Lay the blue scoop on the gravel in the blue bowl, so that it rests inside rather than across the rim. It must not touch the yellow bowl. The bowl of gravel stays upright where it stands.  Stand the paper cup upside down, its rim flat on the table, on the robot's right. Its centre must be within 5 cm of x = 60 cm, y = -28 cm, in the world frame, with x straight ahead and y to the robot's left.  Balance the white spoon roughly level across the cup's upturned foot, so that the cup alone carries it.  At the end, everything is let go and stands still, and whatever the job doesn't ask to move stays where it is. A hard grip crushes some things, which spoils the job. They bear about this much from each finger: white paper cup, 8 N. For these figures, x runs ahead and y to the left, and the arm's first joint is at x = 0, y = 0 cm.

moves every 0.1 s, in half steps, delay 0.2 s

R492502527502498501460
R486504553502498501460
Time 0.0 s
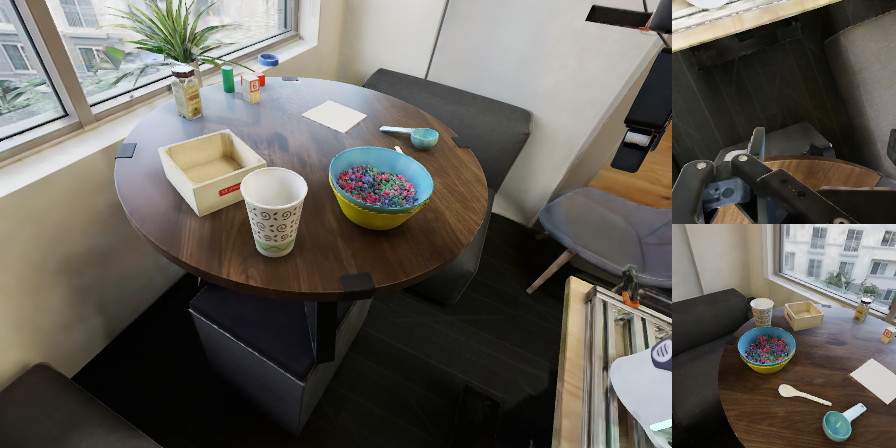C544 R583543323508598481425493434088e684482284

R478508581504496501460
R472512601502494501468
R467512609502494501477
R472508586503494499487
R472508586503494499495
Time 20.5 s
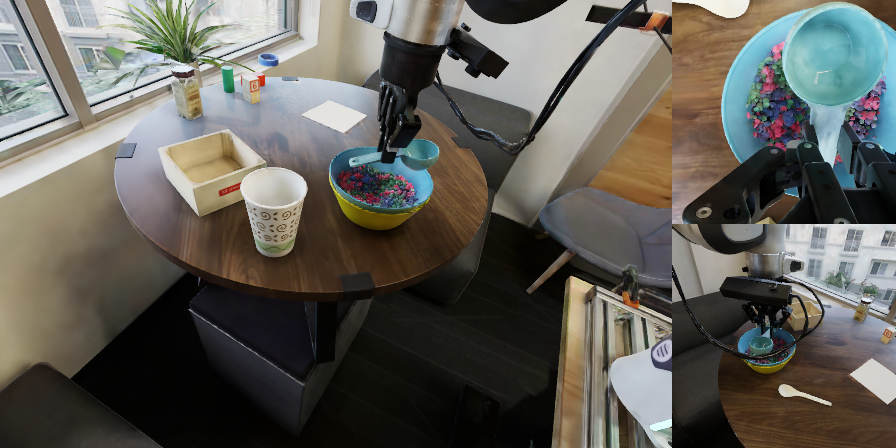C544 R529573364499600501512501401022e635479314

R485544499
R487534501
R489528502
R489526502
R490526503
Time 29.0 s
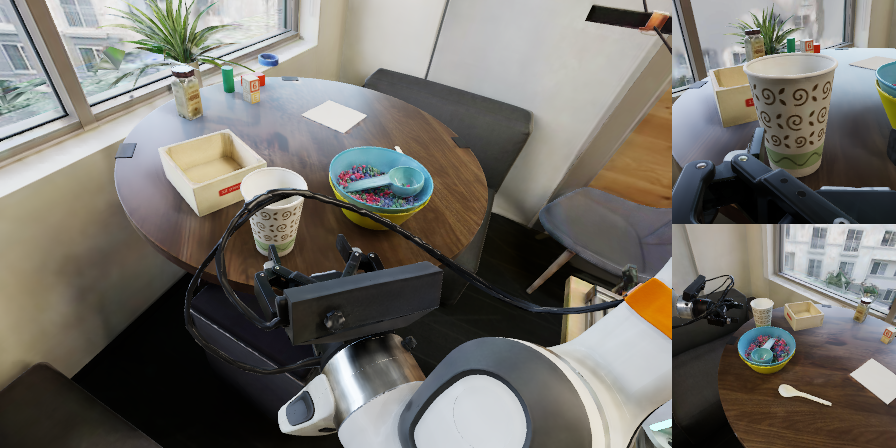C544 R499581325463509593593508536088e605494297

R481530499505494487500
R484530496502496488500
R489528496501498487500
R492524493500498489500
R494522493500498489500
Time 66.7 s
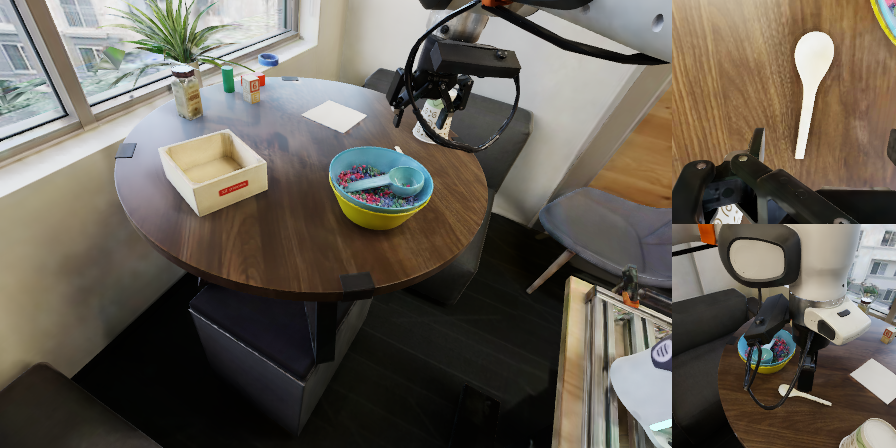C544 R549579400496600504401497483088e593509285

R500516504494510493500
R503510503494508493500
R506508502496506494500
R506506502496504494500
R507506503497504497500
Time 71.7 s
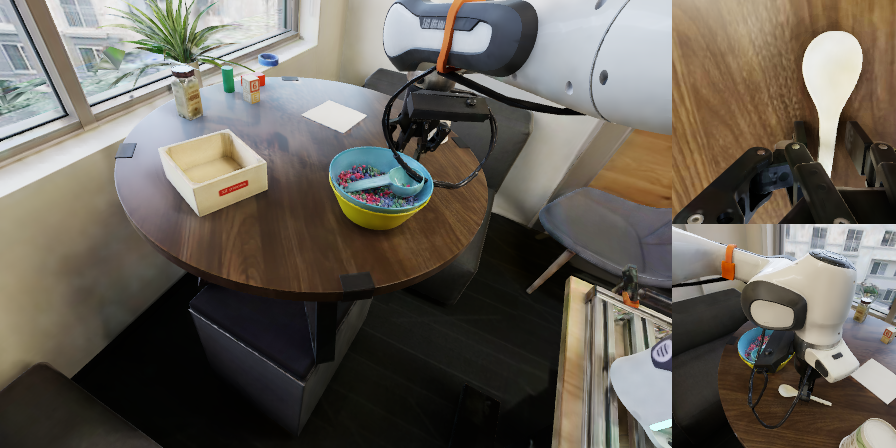C544 R550599402501600500400501491035e588516289

R498496495
R497496492
R497498492
R497498492
R498498495
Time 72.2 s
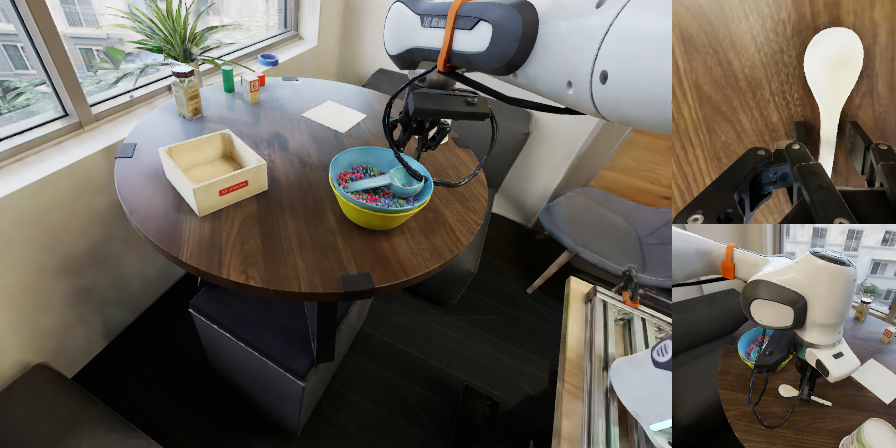C544 R550599402501600501400501491035e588516289

R500498496
hold
hold
hold
hold
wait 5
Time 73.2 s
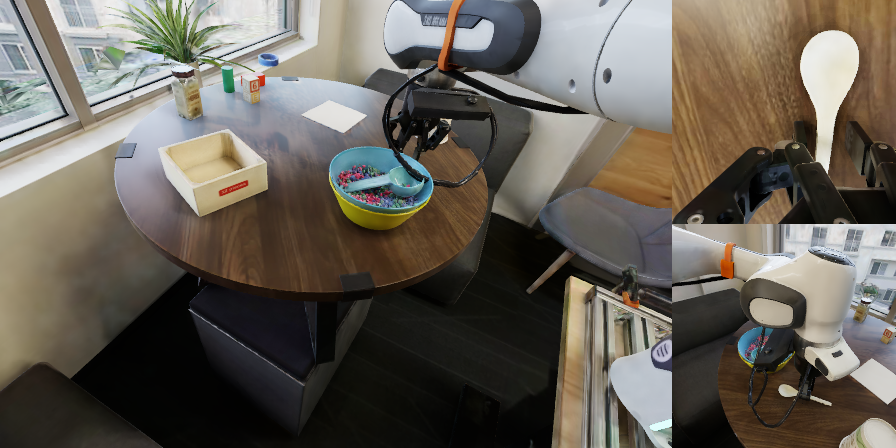C544 R550598401500600500400500490035e588516288

hold
hold
hold
R502502501501500498465
R502502501501500498465
R502502501501500498467
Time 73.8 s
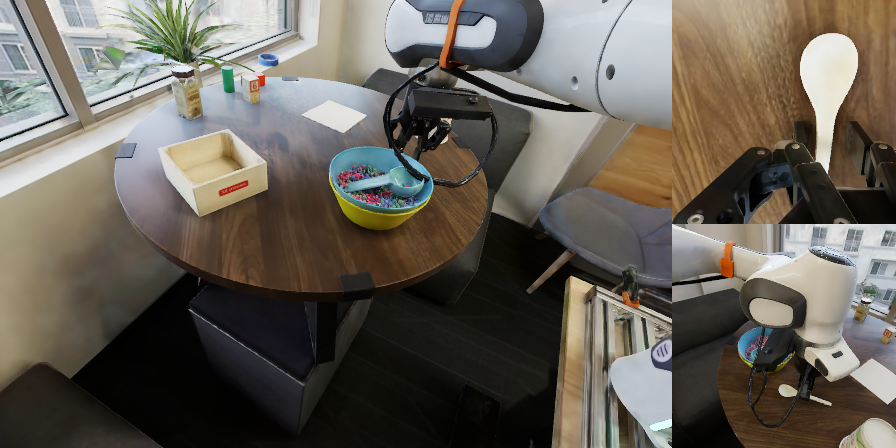C544 R550598401500600500400500490034e588515288

R502502501501500498477
R502502501501500498486
R502502501501500498488
R502502501501500498488
R500502500501500498489
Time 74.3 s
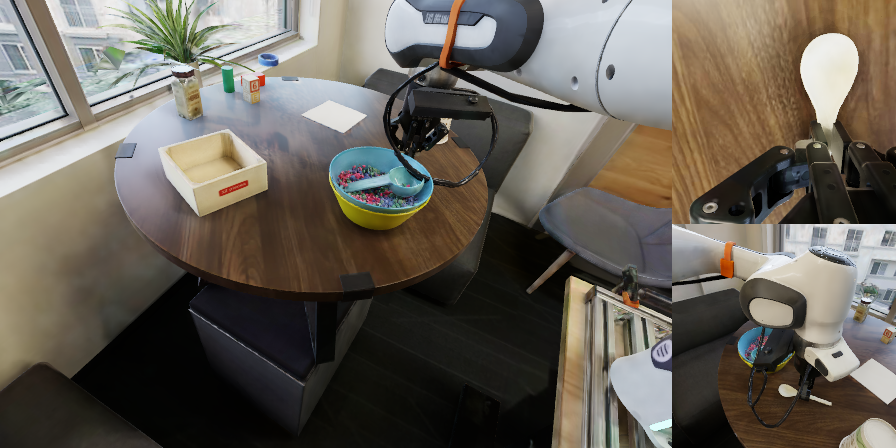C544 R550598401500600500400500490012e588515288

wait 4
R500476506
R502452511502498501490
R507416533502496501490
R511388551501494503490
R515376572500492504490
R518374588498492506490
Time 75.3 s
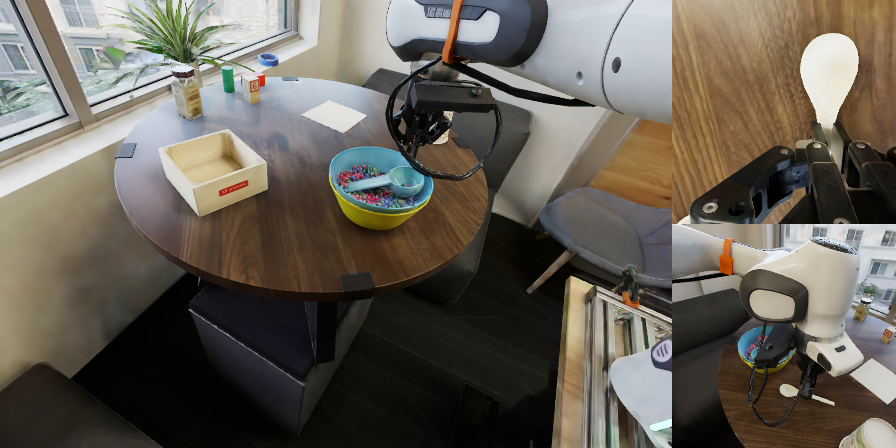C544 R551593403502600502401502490012e588514290

R524382601496492505490e507476599
R529388605496492505490e507482610
R539396607495494502490
R546404605496498500490
R549426591494498500490
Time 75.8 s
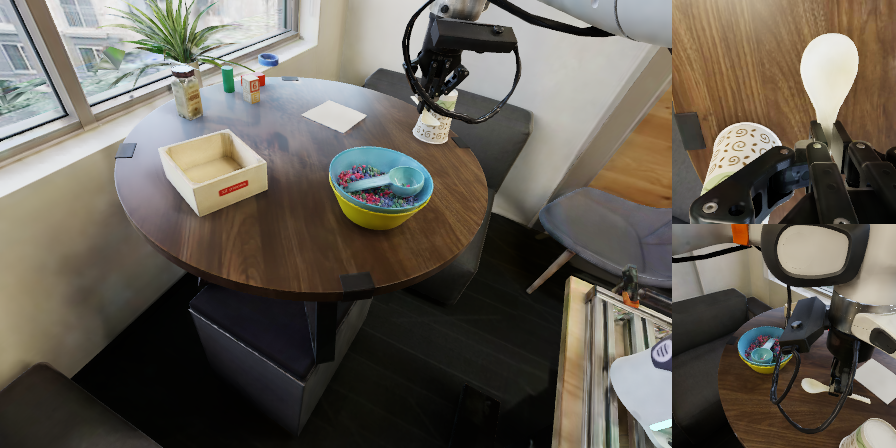C544 R557573419501600503401501490012e590510302

R542448576496496500490
R534466558495494502490
R524476543496494500490
R515482529496492500490
R509490523496492500490
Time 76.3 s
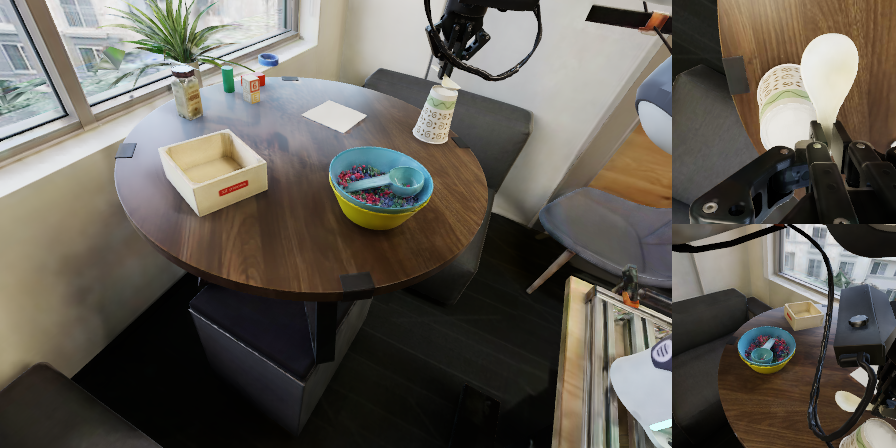C544 R567563435501600502400501494012e593508317

R506498519496490500490
R506502517497490501490e501510526
R507502515497490501490e500510523
R507502515497492501490
R506506517497492501490
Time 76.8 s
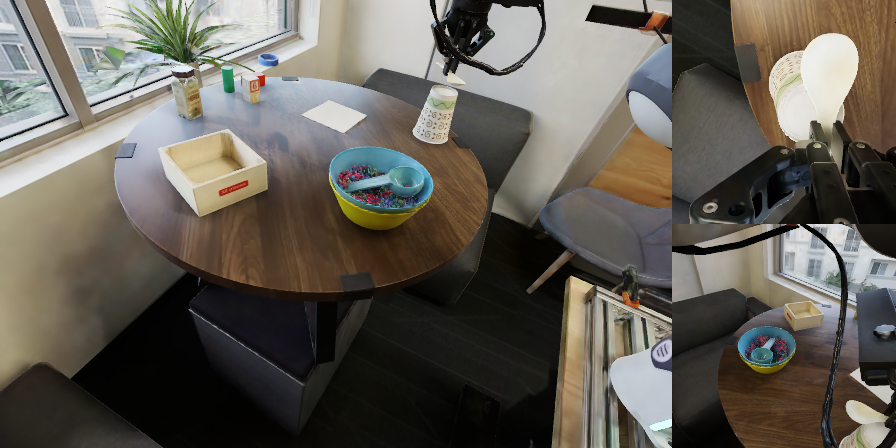C544 R571562439501600501400501494012e594509321

R504508519497492501490
R501506515497492501490
R495504513497492501490
R492502510499492502490
R491502507499492502490
